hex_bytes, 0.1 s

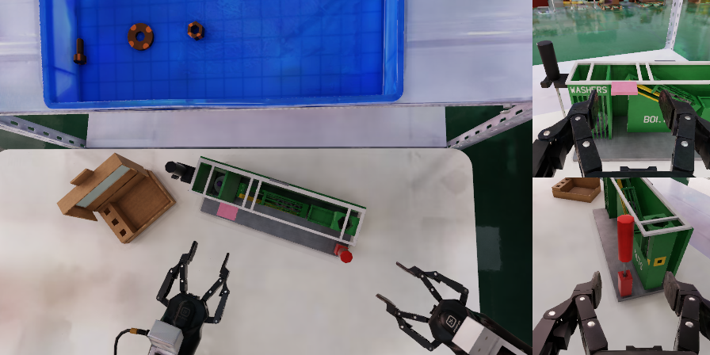R 152 707 -120, -77 40 49, 54 0 84, 59. L -179 676 -66, 30 17 94, 95 0 -30, 59. Camera 870, -11 99 11, 99 11 0

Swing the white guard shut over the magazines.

done
